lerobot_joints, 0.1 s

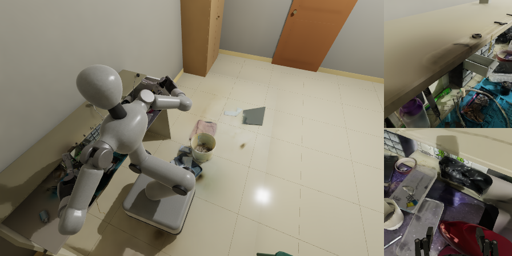R joints -55 43 60 -90 33 8 68, 257 -537 159, 71 38 -59, 48 -88 1, 69. L joints 1 62 37 -104 -40 -1 -11, 401 168 72, 63 -64 -43, -73 -68 -6, 9. Camera -610 515 1236, 24 -61 -75, -93 -36 0
{"right_j1.pos": -55.2, "right_j2.pos": 42.7, "right_j3.pos": 59.8, "right_j4.pos": -90.2, "right_j5.pos": 32.6, "right_j6.pos": 8.1, "right_j7.pos": 67.6, "right_grip.pos": 100, "left_j1.pos": 1.2, "left_j2.pos": 61.8, "left_j3.pos": 37.1, "left_j4.pos": -104.0, "left_j5.pos": -40.0, "left_j6.pos": -0.8, "left_j7.pos": -11.4, "left_grip.pos": 14}

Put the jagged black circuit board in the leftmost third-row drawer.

{"right_j1.pos": -55.2, "right_j2.pos": 42.7, "right_j3.pos": 59.8, "right_j4.pos": -90.2, "right_j5.pos": 32.6, "right_j6.pos": 8.1, "right_j7.pos": 67.6, "right_grip.pos": 100, "left_j1.pos": 1.7, "left_j2.pos": 62.2, "left_j3.pos": 37.0, "left_j4.pos": -104.6, "left_j5.pos": -40.0, "left_j6.pos": -1.0, "left_j7.pos": -10.9, "left_grip.pos": 7}
